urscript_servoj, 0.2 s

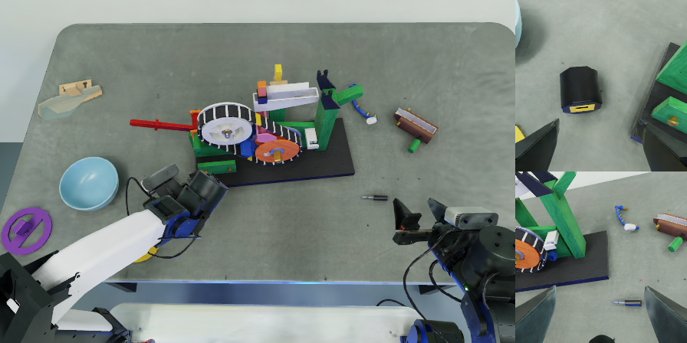R joints -4 26 31 -31 -17 10, 241 -267 202, 86 24 -45, 12 -95 -28, 69. L joints -39 85 48 -29 -41 -65, 315 202 78, 61 34 -71, 55 -83 8, 65. Camera -2 7 851, 43 2 -90, 2 -100 -1
servoj([-0.0614, 0.4583, 0.5479, -0.5328, -0.3050, 0.1703]) # right
rq_move(54) # right
servoj([-0.6767, 1.4867, 0.8405, -0.5131, -0.7191, -1.1328]) # left
rq_move(66) # left

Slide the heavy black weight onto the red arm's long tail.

rq_move(53) # right
servoj([-0.6586, 1.5264, 0.8516, -0.5568, -0.7569, -1.1534]) # left
rq_move(64) # left
